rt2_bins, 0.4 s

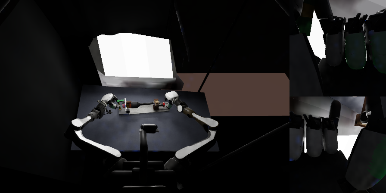R 529 -180 86, 1 58 -81, -99 -11 -10, 51, tips 28 112 72, 31 35 77, 19 75 5, 35 73 -7, 50 72 -24. L 494 233 130, 15 -94 -31, 99 14 3, 17, tips 39 -99 65, 37 -56 67, 19 -76 8, 34 -74 -5, 46 -74 -24. Camera -182 24 1294, 54 -1 -84, 0 -100 1

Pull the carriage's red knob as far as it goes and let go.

0 128 128 128 128 128 128 125 128 128 128 128 128 128 128 128 128 128 128 128 128 128 128 128 129 124 128 128 128 255 128 128 128 128 128 128 128 128 128 128 128 128 128 128 128
